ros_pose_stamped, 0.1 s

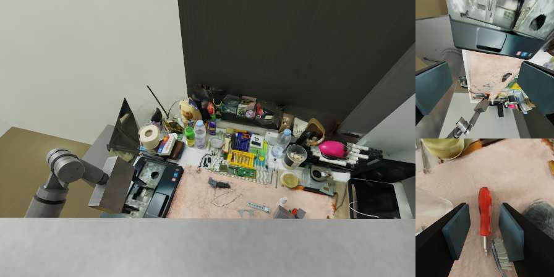R 257 -351 36, 45 -34 -83, -61 -79 0, 34. L 291 242 192, -3 -41 -91, 100 -9 1, 82. Base. Camera 72 1 875, 56 0 -83, 0 -100 1
right_pose: {position: {x: 0.2569, y: -0.3505, z: 0.0359}, orientation: {x: 0.905, y: -0.306, z: 0.279, w: 0.095}}
right_gripper: {position: 0.0344}
left_pose: {position: {x: 0.2913, y: 0.2418, z: 0.1916}, orientation: {x: 0.722, y: 0.659, z: -0.152, w: 0.143}}
left_gripper: {position: 0.0820}
base: {forward: 0.0000, left: 0.0000, turn_left: 0.000}

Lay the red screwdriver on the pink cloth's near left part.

right_pose: {position: {x: 0.2566, y: -0.3514, z: 0.0319}, orientation: {x: 0.905, y: -0.307, z: 0.279, w: 0.096}}
left_pose: {position: {x: 0.2913, y: 0.2418, z: 0.1913}, orientation: {x: 0.722, y: 0.659, z: -0.152, w: 0.143}}
base: {forward: -0.0001, left: 0.0000, turn_left: 0.000}
